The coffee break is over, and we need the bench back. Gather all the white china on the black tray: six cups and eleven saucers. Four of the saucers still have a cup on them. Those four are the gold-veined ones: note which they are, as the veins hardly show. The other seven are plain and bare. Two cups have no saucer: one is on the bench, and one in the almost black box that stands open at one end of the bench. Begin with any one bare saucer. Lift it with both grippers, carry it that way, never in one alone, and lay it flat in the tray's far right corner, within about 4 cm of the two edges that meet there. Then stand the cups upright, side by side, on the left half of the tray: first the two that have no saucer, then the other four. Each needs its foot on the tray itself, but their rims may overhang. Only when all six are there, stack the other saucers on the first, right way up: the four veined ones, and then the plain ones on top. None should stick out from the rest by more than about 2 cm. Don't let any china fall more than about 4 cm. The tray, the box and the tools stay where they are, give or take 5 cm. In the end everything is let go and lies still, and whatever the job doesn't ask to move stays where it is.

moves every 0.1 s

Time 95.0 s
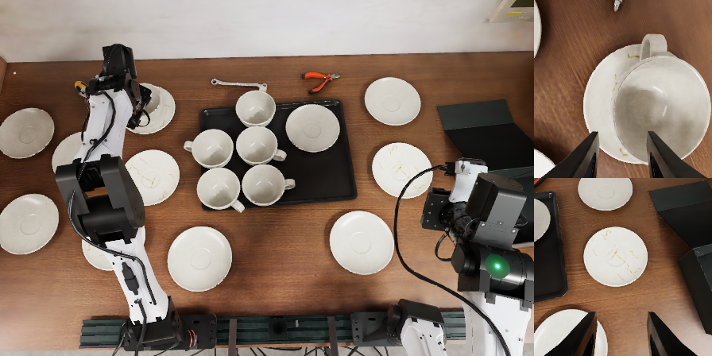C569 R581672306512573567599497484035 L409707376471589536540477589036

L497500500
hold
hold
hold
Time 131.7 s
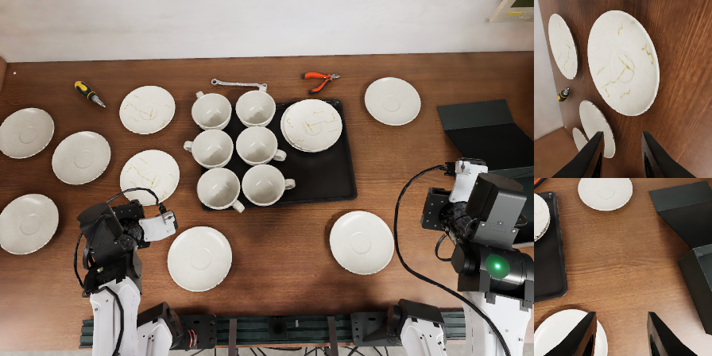C569 R581672306512573567599498484035 L420706312487568572510573432028

L499544492501516499500
L509545500500514498500
L511541505499510497500
L511527507499507497500
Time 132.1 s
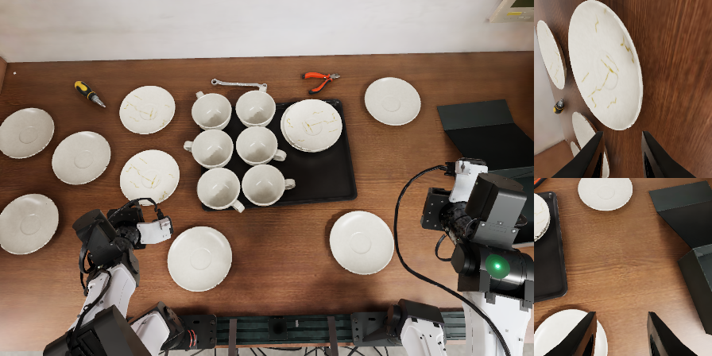C569 R581672306512573567599498484035 L417716315493566575503575434028

L510519506499505498500
L510509503500504498500
L510505500500504498500
L508502499501503499500
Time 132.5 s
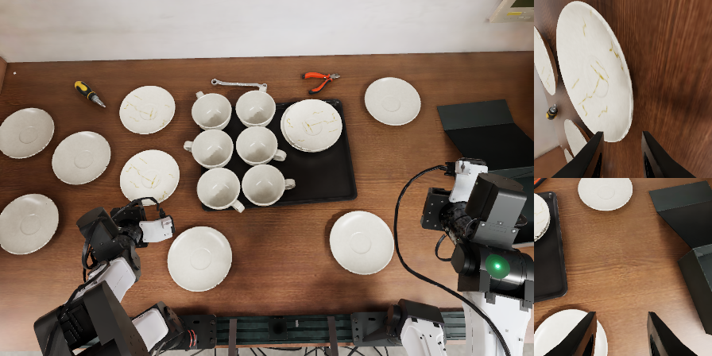C569 R581672306512573567599498484035 L417720316494568574503574432028

L508501499501503499500
L508501498501503499500
L508502498501503499500
L508502498501503499500
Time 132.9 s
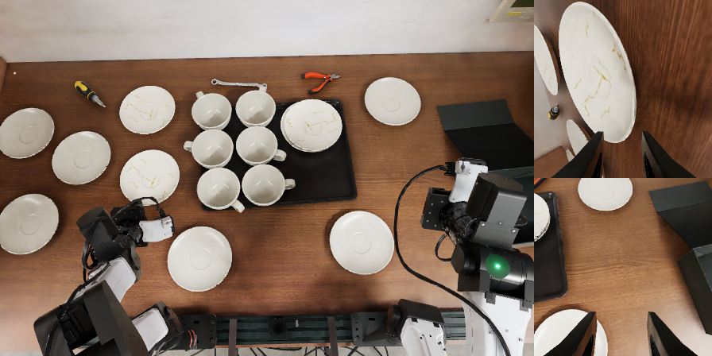C569 R581672306512573567599498484035 L418720317495567574502574433028

L508503497
L506503497
L503501498
hold
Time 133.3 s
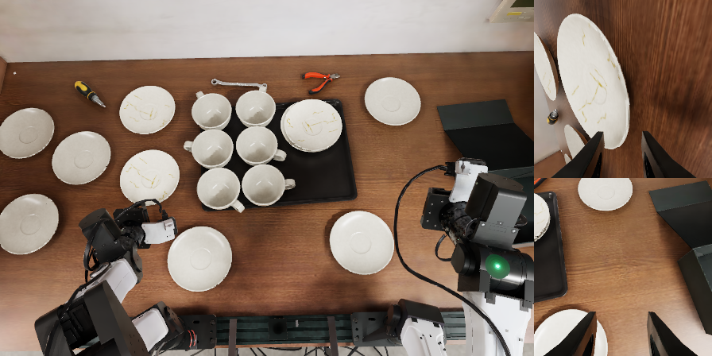C569 R581672306512573567599498484035 L419721316497567574502574433028

hold
hold
L499498501
hold
hold
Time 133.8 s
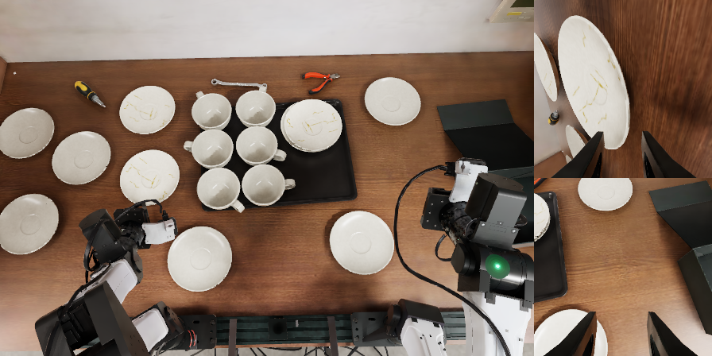C569 R581672306512573567599498484035 L419721316497567574502574433028

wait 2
L500505503
L500509506
L502518510
L503523512496499498500
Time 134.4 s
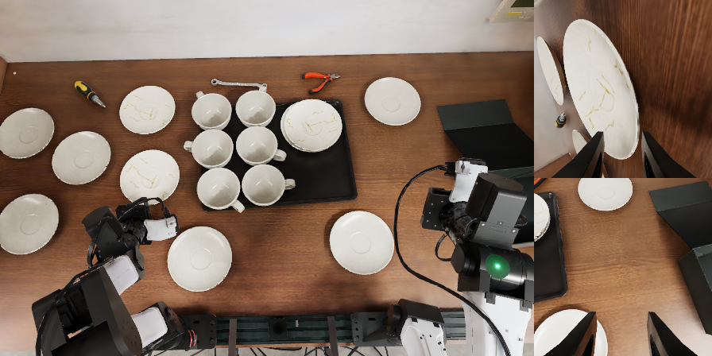C569 R581672306512573567599498484035 L420722319498565576499576435028

L500517513496497498500
L495506514497496499500
L491497514500496500500
L491497511500496500500
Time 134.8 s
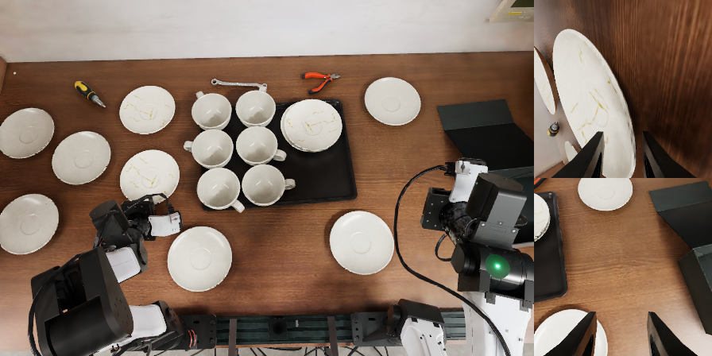C569 R581672306512573567599498484035 L422725322499566575500575434028

L493501506499496500500
L494501505499497500500
L493500505499497500500
L493500505499497500500
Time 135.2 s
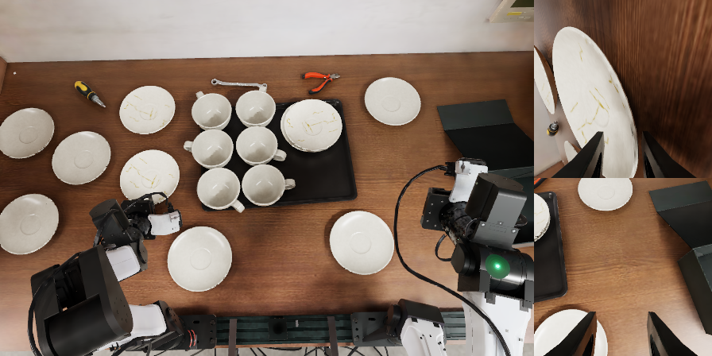C569 R581672306512573567599498484035 L421725323499566575500575434028

L495500504
L497502501
L499502500
hold
